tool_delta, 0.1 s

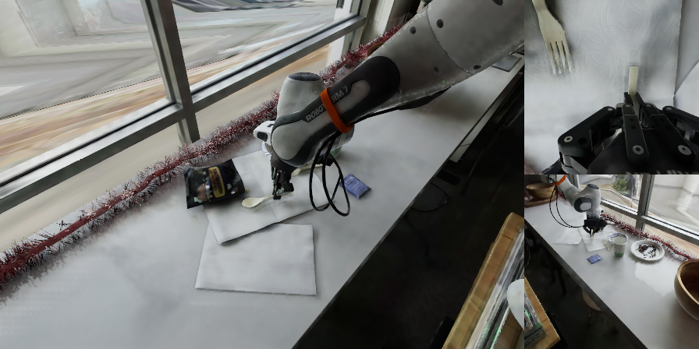R 44 640 490, -12 98 -12, 23 -9 -97, 9. Camera 669, 0 75 66, 100 0 0

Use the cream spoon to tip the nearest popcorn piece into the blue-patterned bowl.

R495522492500500530491
